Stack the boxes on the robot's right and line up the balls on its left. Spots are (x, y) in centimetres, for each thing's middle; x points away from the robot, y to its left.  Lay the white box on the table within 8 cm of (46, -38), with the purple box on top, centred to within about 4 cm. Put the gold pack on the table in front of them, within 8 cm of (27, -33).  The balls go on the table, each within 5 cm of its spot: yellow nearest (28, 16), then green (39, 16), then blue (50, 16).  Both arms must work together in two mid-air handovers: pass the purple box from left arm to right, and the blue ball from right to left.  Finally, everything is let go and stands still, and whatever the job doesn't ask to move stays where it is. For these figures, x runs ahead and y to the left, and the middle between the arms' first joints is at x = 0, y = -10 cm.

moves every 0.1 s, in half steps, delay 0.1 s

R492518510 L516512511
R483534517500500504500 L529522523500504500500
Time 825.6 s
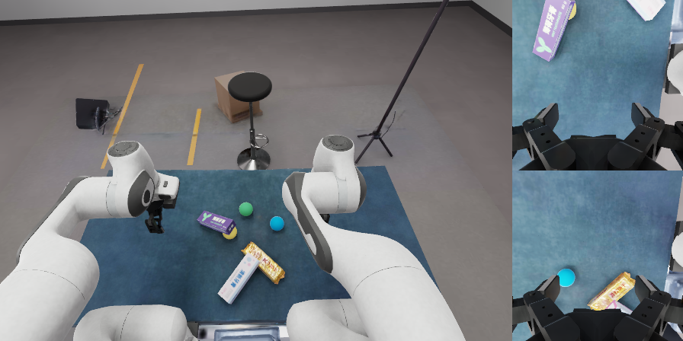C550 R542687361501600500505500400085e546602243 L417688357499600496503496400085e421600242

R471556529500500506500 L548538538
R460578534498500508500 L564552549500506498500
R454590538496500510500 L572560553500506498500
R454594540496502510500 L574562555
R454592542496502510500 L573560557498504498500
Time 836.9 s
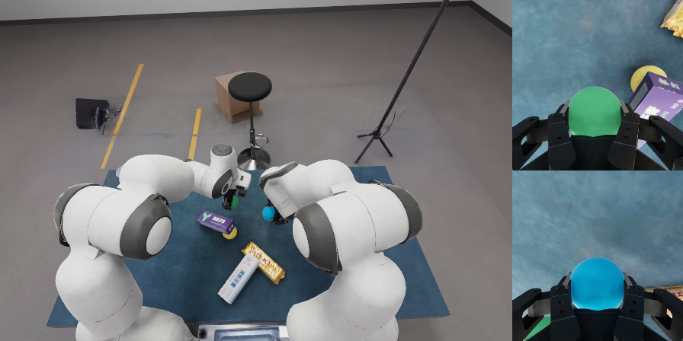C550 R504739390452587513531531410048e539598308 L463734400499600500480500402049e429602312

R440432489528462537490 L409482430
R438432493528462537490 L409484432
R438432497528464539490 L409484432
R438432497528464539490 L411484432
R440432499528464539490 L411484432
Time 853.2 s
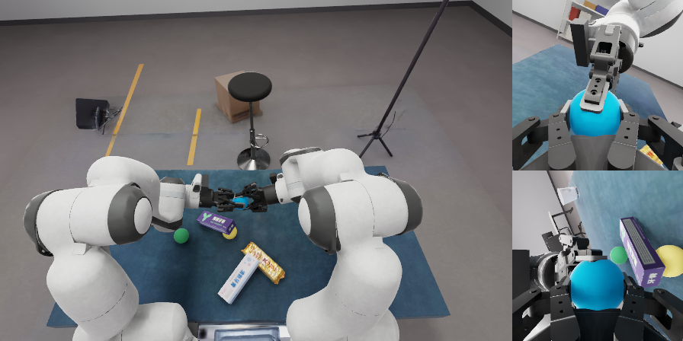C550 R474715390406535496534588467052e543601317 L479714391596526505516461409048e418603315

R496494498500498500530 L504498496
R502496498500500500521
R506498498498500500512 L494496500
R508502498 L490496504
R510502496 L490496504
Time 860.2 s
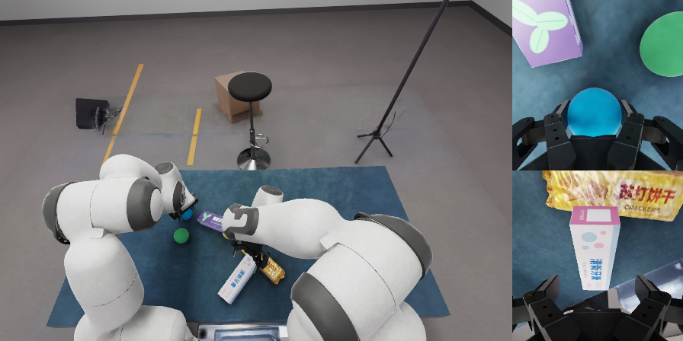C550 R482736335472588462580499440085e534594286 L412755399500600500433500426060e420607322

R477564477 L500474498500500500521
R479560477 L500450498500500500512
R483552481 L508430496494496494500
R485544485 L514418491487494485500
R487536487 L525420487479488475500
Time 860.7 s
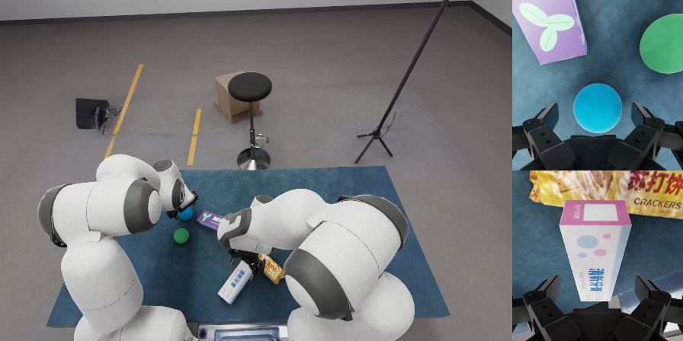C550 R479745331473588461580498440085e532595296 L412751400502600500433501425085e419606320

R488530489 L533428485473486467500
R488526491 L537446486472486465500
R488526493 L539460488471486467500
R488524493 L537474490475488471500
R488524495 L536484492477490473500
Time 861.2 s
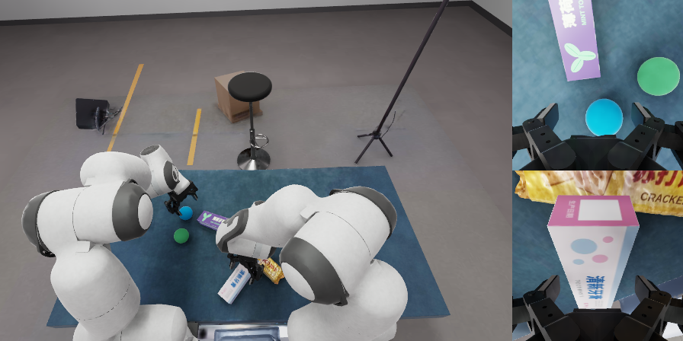C550 R477750329473588461580498440085e530597301 L419739398522597487441502419085e417603316

R488524495 L530492495481492477500
R488524495 L526498495481492479500
R488518497 L522500497483492481500
R490514500 L520500497485494483500
R492510502 L518500497485494485500
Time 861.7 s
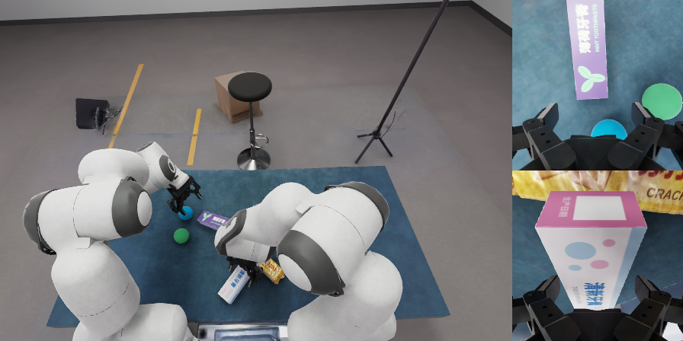C550 R477753328473588461580498440085e529598304 L425737397536591480446503416085e416604317

R492506504 L518498497485496485500
R494506502504502502460 L518498497485496485500
R494504502504502502460 L518498499485494485500
R496504502504502502460 L510498498488496489500
R498504500502500500460 L504500498490498492500
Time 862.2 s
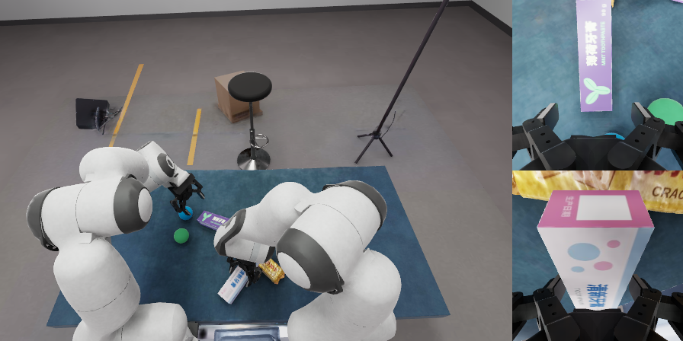C550 R476753328472588462580499440068e529598305 L429736397544587476449502414085e415606320

R500502500502500500460 L500500498492500496500
R502502498500500500460 L500500496494500496500
R502502498500500500460 L500500496494500498500
R502502498500500500460 L500500496494500498500
R502502498500500500460
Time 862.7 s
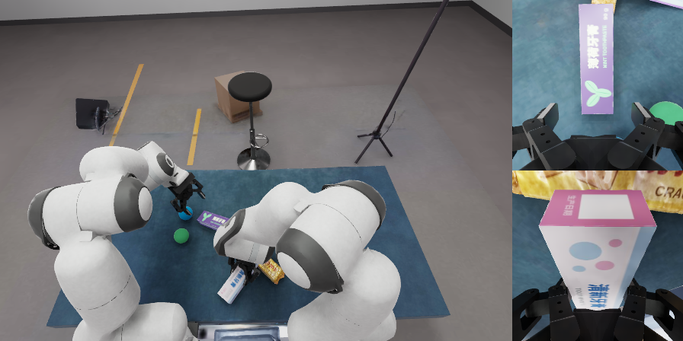C550 R475753328472588462580500440051e529599305 L429736397545585475450501414085e415606321

hold
hold
hold
hold
hold
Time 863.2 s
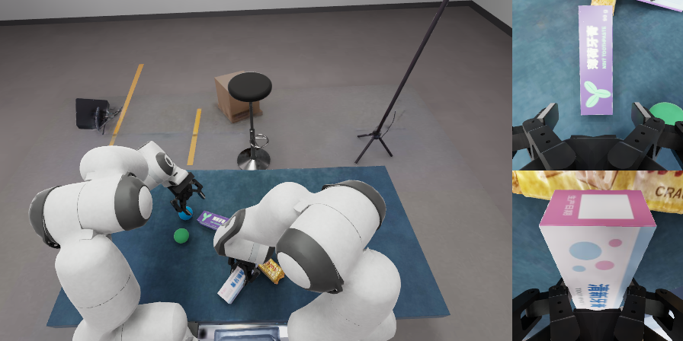C550 R475753328472588462580500440051e529598305 L429736397546584473450500414085e414607322

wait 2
R502478498 L506516492
R502456498 L515532487500498500500
R512428509500506500490 L521544481
R523404517498510500490 L525552481
R529404519498512500490 L521546487502496500500
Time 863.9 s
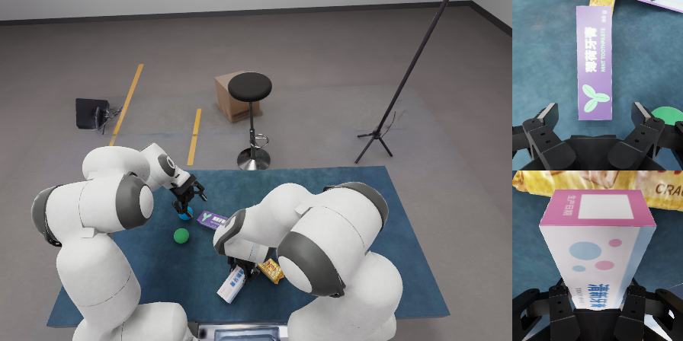C550 R475751329471588462580501439051e529598302 L431739395547584471449499414085e414608323

R551416532498516500490 L519544489
R568430541496516500490 L518542491
R580450550494518500490 L516540493506498500500
R588466556494518502490 L518538493506498500500
R587476558492518502490 L514534495508498500500
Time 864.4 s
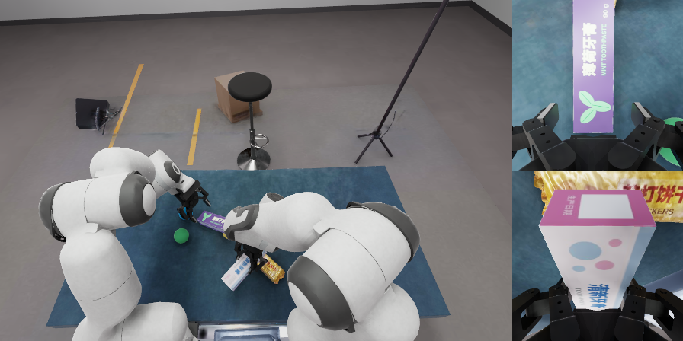C550 R482741337465587466573503431051e534594291 L435746392548583470451497413085e415610326

R586482556492516504490 L512532495508500500500
R581484558492514504490 L512528495508500502500
R575484559492514506490 L510528494508500502500
R571486563490514506490 L510526494508500502500
R569486565490514506490 L510526494508500502500
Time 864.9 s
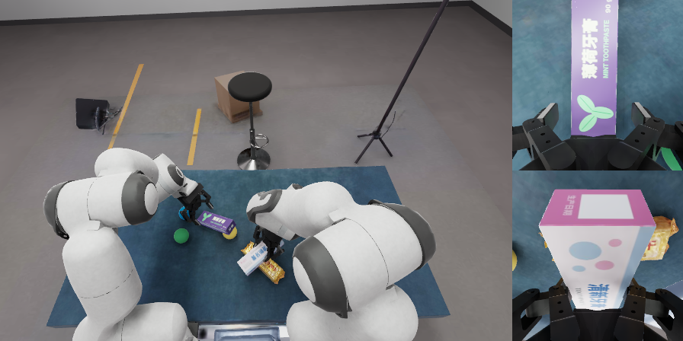C550 R497741349459587471562503422051e538595295 L437750391548583470451497413085e415611328

R571488567490514508490 L510526494508500500500
R571488567490514508490 L510526494508500500500
R571488567490512508490 L506522496508500502500
R573488567490512508490 L504518498508500502500
R573488567490512508490 L502514500508500502500
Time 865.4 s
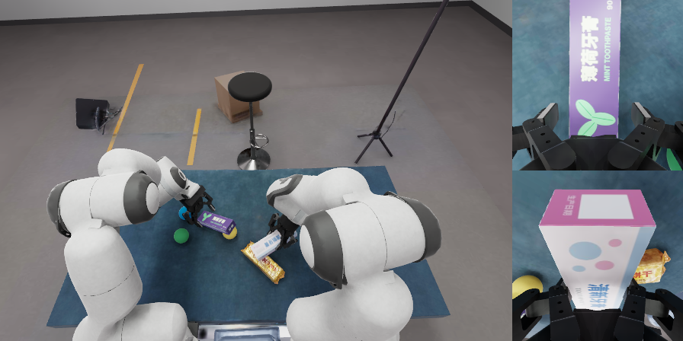C550 R510741361454585475552503415051e542596302 L439752390548582470451497413085e415612329

R573488567490514508490 L500512500508500502500
R573488567490514508490 L500510500508500502460
R575486567492512510490 L500510500508500502460
R575486567492512510490 L500508498506502500460
R575486567492512508490 L500504498504502500460
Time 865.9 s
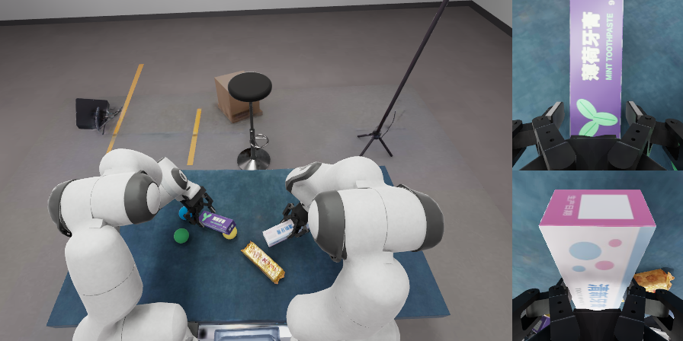C550 R523743374448583480541503409051e547599311 L439754391548583472451499413068e415612329

R577486568490512508490 L498500498502500500460
R577486568490512508490 L496498500502500500460
R575488565490512508490 L496500500502500500460
R573494563490512508490 L496500500500500502460
R564500553490512508490 L496500500500500502460
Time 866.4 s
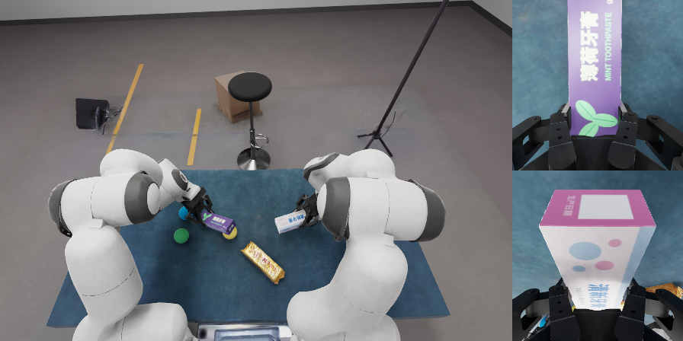C550 R535744386443581485530504405051e553603319 L439754391548583473451500413046e416612329

R554506545490510508490 L496500500500500502460
R540510534490508506490
R531512527490508506490
R521510519492506506490
R517508517492506506490
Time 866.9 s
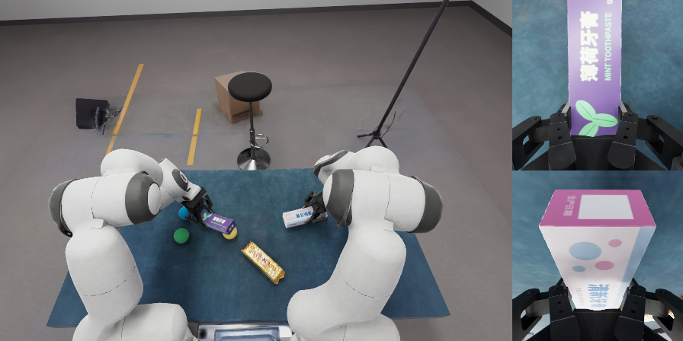C550 R543750393441580487524502403051e558609327 L439754391548584473451500413046e416612329

R513502515494504506490
R511498515496504504490
R511496513
R511494513
R511494513
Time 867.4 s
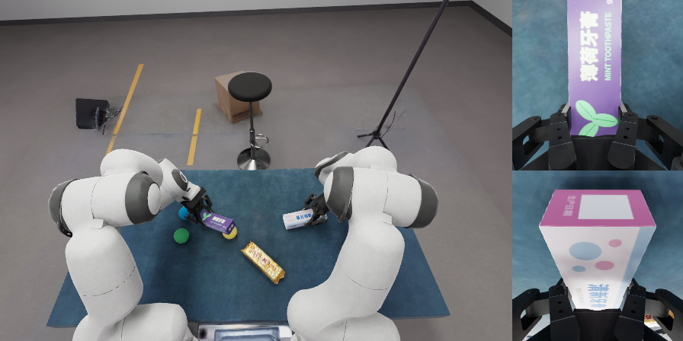C550 R544755393440579486523500403051e560612331 L439754391547584473451500413046e416612329

R511496513
R511496513
R511498515
R511498513
R511498513
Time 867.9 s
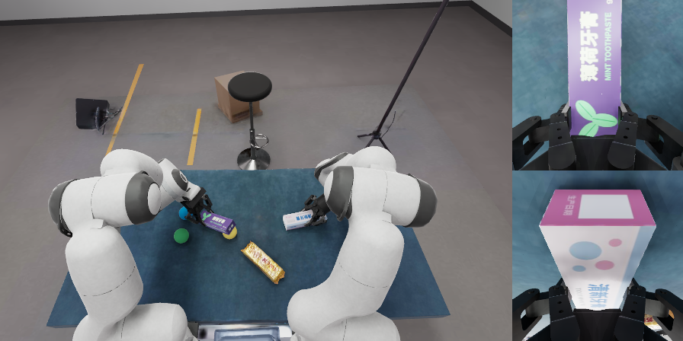C550 R544757393440578486522499402051e560613332 L439754391547584473451500413046e416612329

R511498513
R511496513
R511496513
R511496513
R511496513
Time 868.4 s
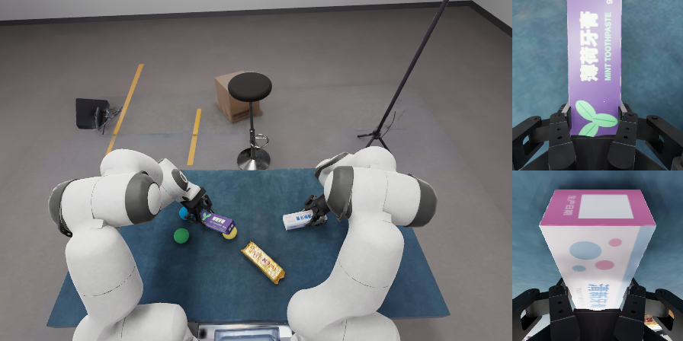C550 R544757393440578486522499402051e560614332 L439754391547584473451500413046e416612328

R511496513
R506498506500500500534 L502476498
R500500498500500500534 L502452498
R500500498500500500534 L516426497500490502490
R502498498500500500527 L530404495502482504490
R502492500500500500518 L536400492502478506490
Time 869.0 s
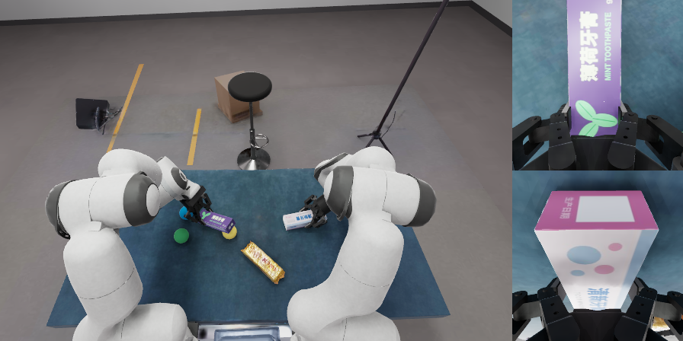C550 R544758393440578486522499402071e560614333 L439750391546585474453498412046e417610326

R518468505500500500510 L557404485504474506490
R532448509 L573414481504468508490
R532418509500500496500 L581434482506468508490
R526394505500502494500 L581450484506468508490
R518382497498502492500 L573462487506472506490
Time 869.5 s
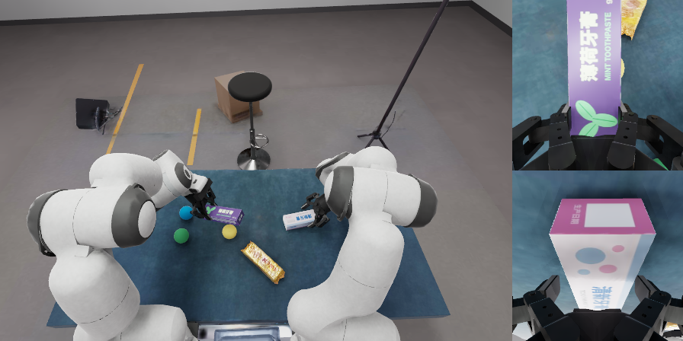C550 R546755395440579488521501402085e560612331 L448736389543588481468496405046e421602313

R491382484497502488500 L565468489506474504490
R467388470495502484500 L560470493506474504490
R448396460495502482500 L558470495506474504490
R454420460493502486500 L546474498506480502490
R452428460495504484500 L544476498506482502490
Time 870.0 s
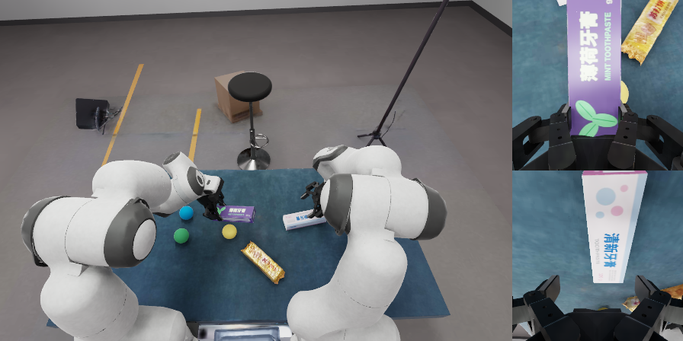C550 R542738397445583491519502402085e554604320 L459732387540591489482495402046e424598305

R454432462497504482500 L542476500506482502490
R450430464497506478500 L544476500506482502490
R461440468499504482500 L538478500506486500490
R457436468499506480500 L536478500506488500490
R457434468499506480500 L534480500506488500490
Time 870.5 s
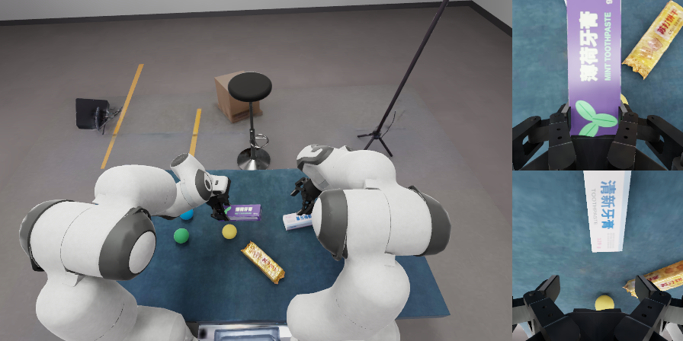C550 R530728394450586492517500401085e548598308 L464730386538592493491496401046e426597301

R451430468499506478500 L536480500504486500490
R463442470501506480500 L532482501504488498490
R461440470501506480500 L530482501504490498490
R459438468501508478500 L528482501504490498490
R453432470501508476500 L528482501504490500490
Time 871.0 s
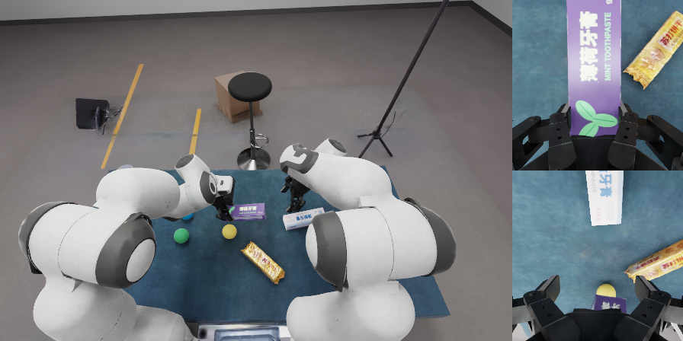C550 R519718392457590494514500401085e544595297 L468729385537593495496497400046e427596299

R465444472501506480500 L526484501506492498490
R463442472501506480500 L526484501506492500490
R469446473501508480500 L524484501504492500490
R471448473499508480500 L522484501504492498490
R473452475499506482500 L520484503504494498490
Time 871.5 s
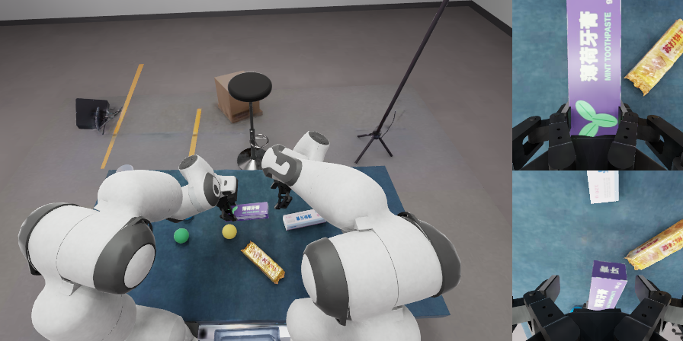C550 R509708390465594496512501401085e541593288 L471728385536593498500497400046e427596298

R481458475499506482500 L518486503504494500490
R487462477499506484500 L520486503504494500490
R495468480497506486500 L520486503504494500490
R499470480497504488500 L518486503504496500490
R505476482494504490500 L514488503
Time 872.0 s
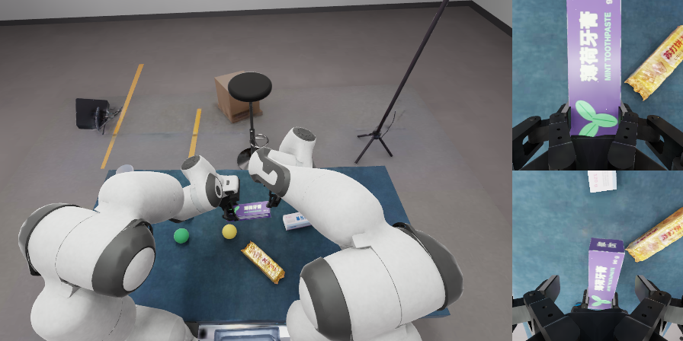C550 R502703389470595499510502400085e539593282 L473727385535593499503497400046e428596297

R509482482494504490500 L516486503504496500490
R513484485494502492500 L520486501506494502490
R515486485494502492500 L526484501506492502490
R515486485494502492500 L528482499506492502490
R515486485494502492500 L522484499504494500490
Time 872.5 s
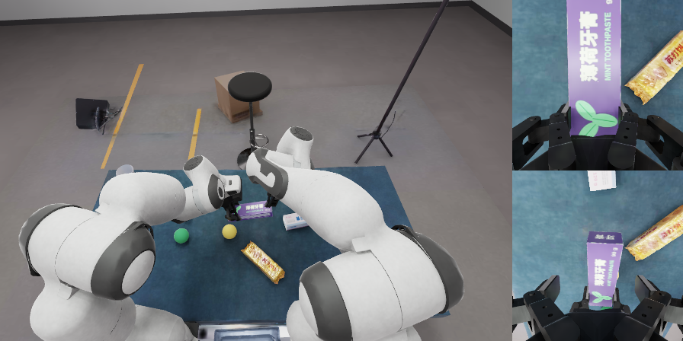C550 R501702388471596499509502400085e539593281 L475726384534594500506498400046e428596296

R513486489496502494500 L514486501
R508490492 L508488502
R506494496 L508490504
R504500500 L508490504
R504502500 L508492504
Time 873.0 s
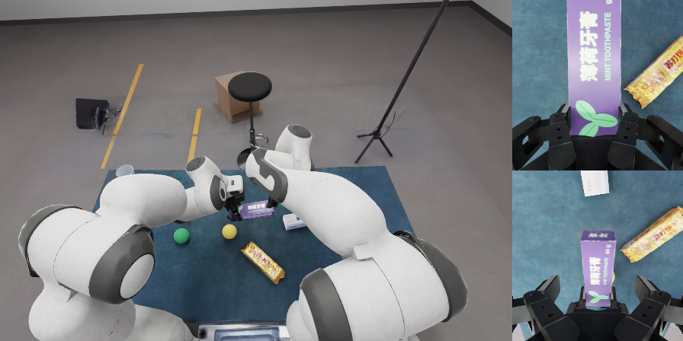C550 R502700386474597498508500400085e539593279 L477726384534594501508498400046e428596295

R504504502 L506494502
R502504502 L502496500
R500504502
R500504502
R500504502
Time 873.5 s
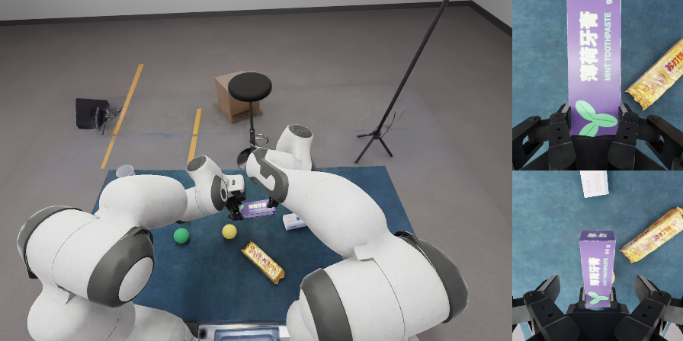C550 R503700386474597498508500400085e539593279 L477724384534594503508500400046e428595294

R500504502
R500504502
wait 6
R492518502
R486538501
R480556501
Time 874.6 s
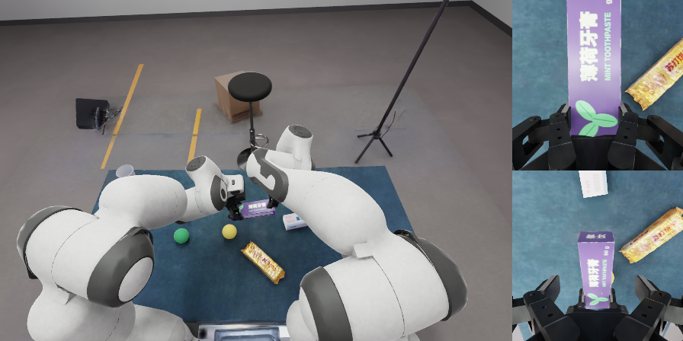C550 R503701386474597497508499400085e539593280 L477724384534594503509499400046e428595294

R474568501
R472568499502498500500
R474562497
R476552497
R480542499
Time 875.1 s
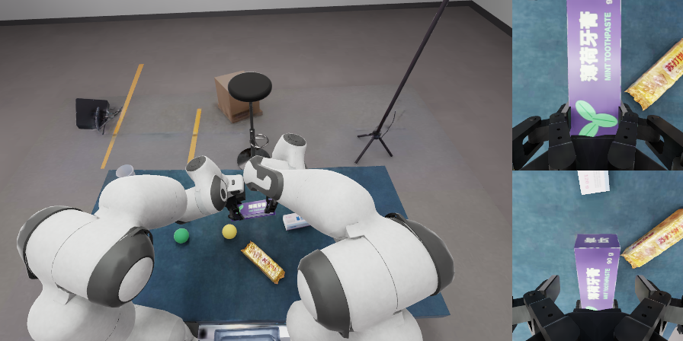C550 R501711386475597496509498400085e539593287 L477724384534594503509499400046e428595294

R482536497
R482530497
R482528497
R482526497
R484524497
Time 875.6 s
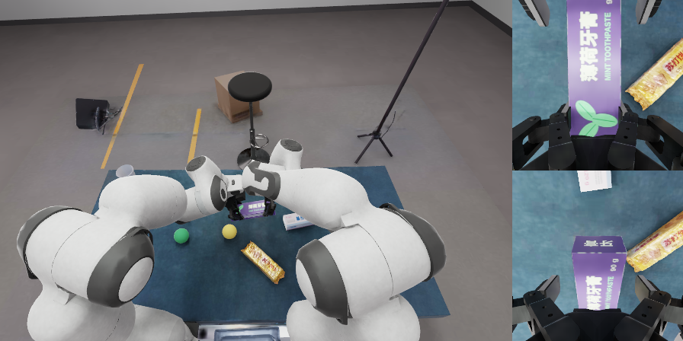C550 R499717386476597495510498400085e539594291 L477724384534594503509500400046e428595294

R484524495
R484524495
R484524495
R484520495
R486514495
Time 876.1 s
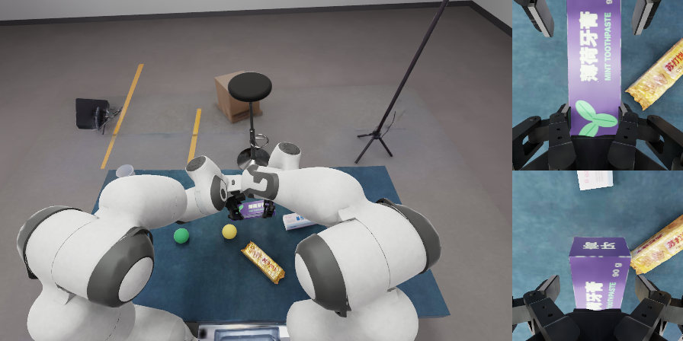C550 R498720386476597495510498401085e538594294 L477724384534594503509500400046e428595294

R486508497
R488504497504502504500
R488504497504502504460
R490504496504502502460
R494504496502502502460
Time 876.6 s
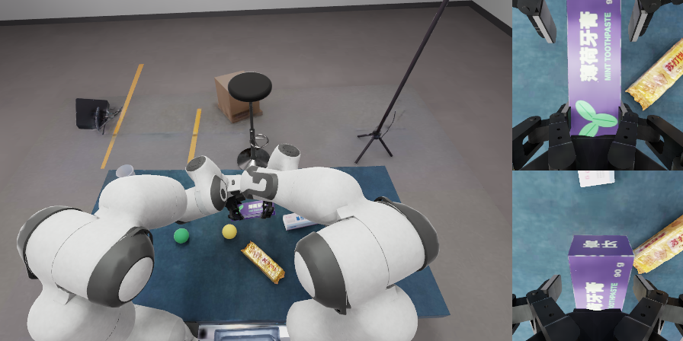C550 R497721386475597496509499400077e538594294 L477724384534594503509500400046e428595294

R496502496502500500460
R500498498500500500460
R502496500500500500460
R502496500500500500460
R502496500500500500460
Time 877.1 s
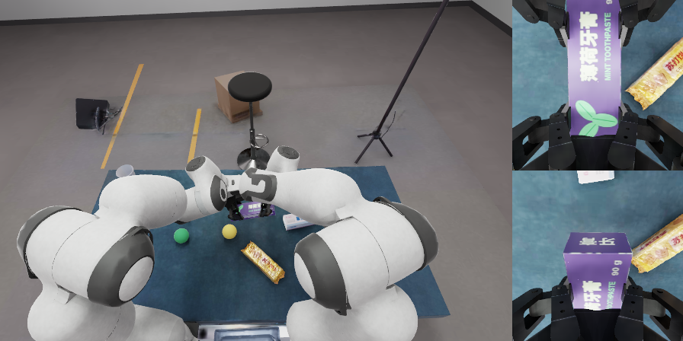C550 R496722386474597497509499400046e538594294 L477725384534594503508500400046e428595295

R502496500500500500460
R502496500500500500460
hold
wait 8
L500502498500500502538
L500502498500500502538
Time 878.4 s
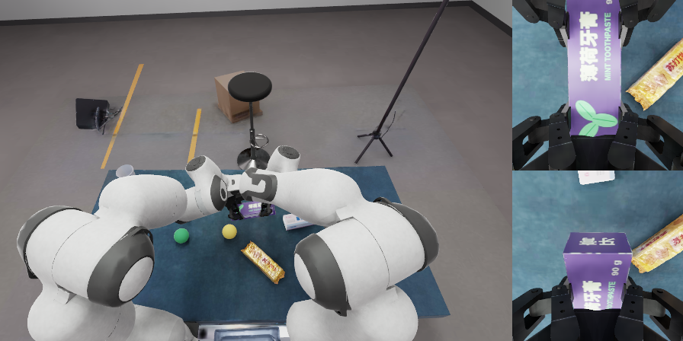C550 R497722386474597497509500400046e538594294 L477724385535594503508500400046e428595295

L500502498500500502538
L500502498500500502531
L498502498500500502522
L498502498500500502514
L498502500500500502506
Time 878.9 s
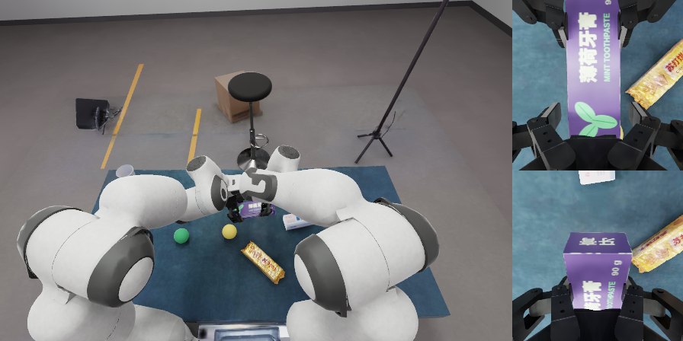C550 R497721386474597498509500400046e538594294 L478724385535594503508500400082e428595294

hold
hold
hold
hold
hold
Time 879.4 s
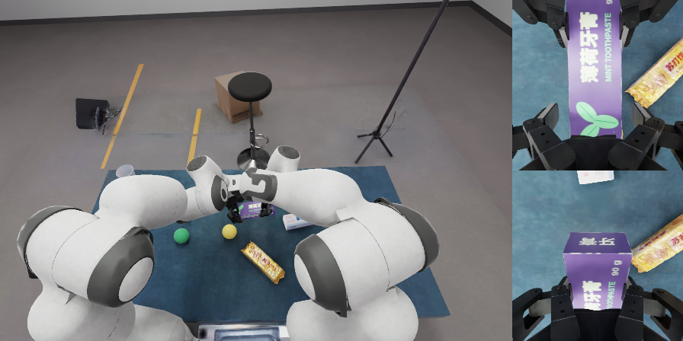C550 R497721386474597497509499400047e538594294 L478724384534594503508500400084e428595294

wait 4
L490482500
L484460499
R522506505 L474448497498496500500
R542510508 L468440495494492500500
R568516511500498502490 L466450492488478499500
R583520514 L468464493482466501500
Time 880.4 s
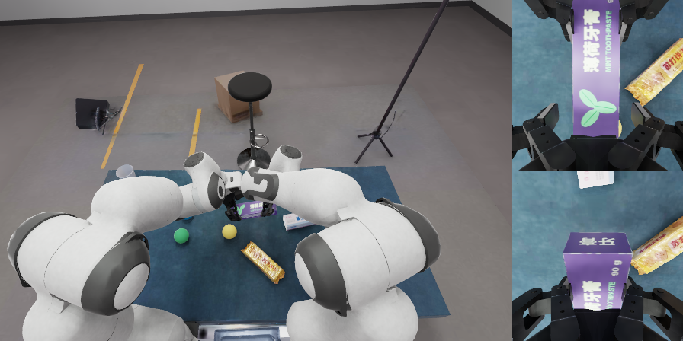C550 R499722386474597497509500400047e539594294 L475720385533594503511499401084e427595291

R591524516500496506490 L470480491478458503500
R591524516500494508490 L472492491476454503500
R587526516498492508490 L474500493476454503500
R585528518498492508490 L476502495476452503500
R583528520498492510490 L478506495476452503500
